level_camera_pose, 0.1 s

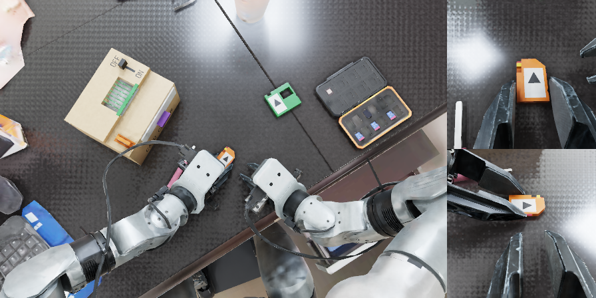R 36 696 101, -65 53 54, 64 1 77, 17. L -12 709 120, 55 55 63, 76 0 -65, 26. Camera 720, -1 98 20, 100 1 0
R509674275435553554564501577017 L497677280555555563576500435026

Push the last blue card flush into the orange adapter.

R508672274429555544552500585030 L497673278560554560571500429000
